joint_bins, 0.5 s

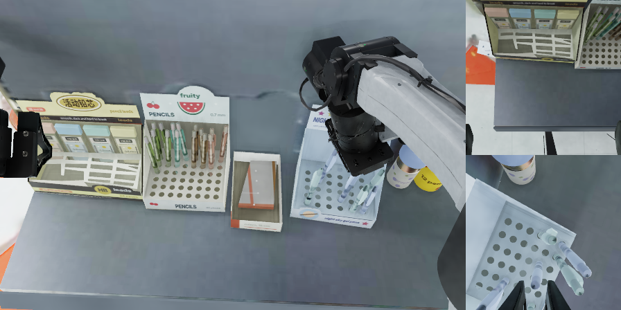R joints 17 112 99 -77 21 92, 370 -199 148, 9 -35 -93, -96 -27 0, 17. L joints 12 76 98 -83 7 11, 276 287 324, 49 -2 -87, -1 -100 1, 98. Camera 10 16 706, 56 0 -83, 0 -100 0

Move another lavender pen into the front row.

128 129 128 128 128 128 44 128 128 128 128 128 128 255
